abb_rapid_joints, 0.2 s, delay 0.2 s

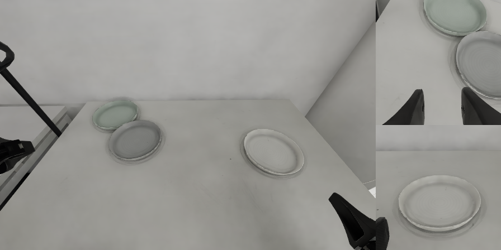R joints 5 0 2 1 16 0, 177 -282 156, 97 7 -23, 7 -100 -2, 88. L joints 8 43 -32 -4 32 -12, 243 328 213, 77 11 -63, 28 -94 19, 27. Camera 87 21 430, 71 0 -70, 0 -100 0
T_ROB_R: MoveAbsJ [4.9,-0.5,2.1,0.6,16.2,0.2], vmax, fine, tool0;
T_ROB_R: g_MoveTo 88.0;
T_ROB_L: MoveAbsJ [7.8,43.3,-32.4,-4.4,32.2,-12.0], vmax, fine, tool0;
T_ROB_L: g_MoveTo 26.7;

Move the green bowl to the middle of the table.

T_ROB_L: MoveAbsJ [14.3,86.4,-69.9,-15.2,48.7,-22.2], vmax, fine, tool0;
T_ROB_L: g_MoveTo 25.5;
